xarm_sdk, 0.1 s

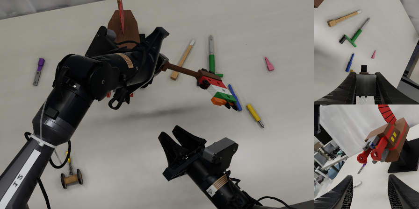R 253 -38 187, 85 51 -14, 34 -73 -60, 39. L 384 -25 273, 39 -55 -74, 45 -59 67, 20. Camera 76 18 904, 33 -4 -94, -13 -99 0
right.set_servo_cartesian([253.1, -37.8, 186.5, -103.1, -52.2, -48.3])
right.set_gripper_position(336)
left.set_servo_cartesian([384.2, -25.2, 272.5, 137.8, 1.0, 36.8])
left.set_gripper_position(170)

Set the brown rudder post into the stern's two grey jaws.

right.set_servo_cartesian([253.1, -37.8, 186.6, -102.9, -52.3, -48.4])
right.set_gripper_position(339)
left.set_servo_cartesian([382.3, -30.2, 263.8, 142.8, -11.8, 28.8])
left.set_gripper_position(74)
